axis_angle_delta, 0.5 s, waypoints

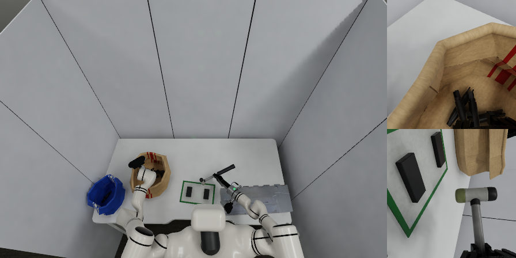R 420 -64 105, 73 58 -35, 22 29 93, 13. L 461 350 78, 40 17 -90, 51 -86 7, 26. Camera -104 41 1459, 54 1 -84, -2 -100 -3

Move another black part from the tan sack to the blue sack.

right position: 0.0 0.0 0.0; gripper: 0.0
left position: 3.0 1.5 -2.9; rotation: -0.99 -0.06 0.10 4.7; gripper: 2.6
